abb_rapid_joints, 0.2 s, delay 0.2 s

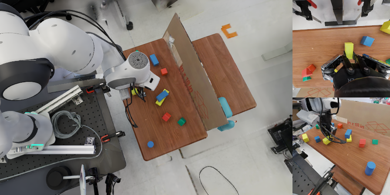R joints 14 32 -5 -130 9 162 1, 513 62 28, -2 -1 -100, 0 100 -1, 29. Camera 447 -238 1029, 8 24 -97, 95 -31 0
MoveAbsJ [13.6,32.3,-5.5,-129.6,8.9,161.8,1.2], vmax, fine, tool0;
g_MoveTo 28.9;

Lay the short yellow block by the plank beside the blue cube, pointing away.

MoveAbsJ [12.7,34.1,-4.4,-128.3,9.6,163.8,0.7], vmax, fine, tool0;
g_MoveTo 57.9;
